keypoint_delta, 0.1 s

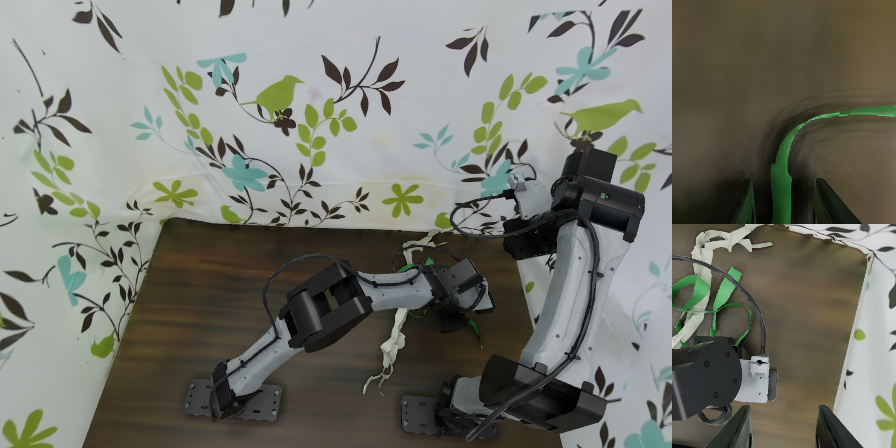R 344 595 349, 3 94 34, 98 -9 17, 32. L 308 881 302, 52 85 -4, 12 -12 -99, 30. Camera 898, 1 84 55, 100 -2 0

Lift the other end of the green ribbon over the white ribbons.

R510497505500504485494499506 L476447525502504522510485532
